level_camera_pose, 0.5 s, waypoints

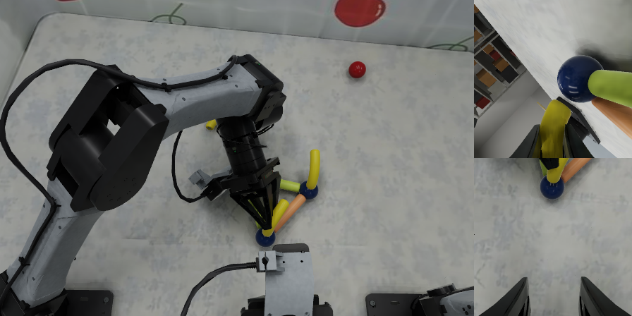R 52 543 31, -2 89 46, 100 -1 6, 36. L 46 610 164, 31 50 -81, 44 68 59, 17. Camera 678, 0 91 41, 100 1 0
R513636258498589546600499506036 L511653291531550419544568559017

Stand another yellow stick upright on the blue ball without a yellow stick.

R513636258498589546600499506037 L511654291531550419544568559003
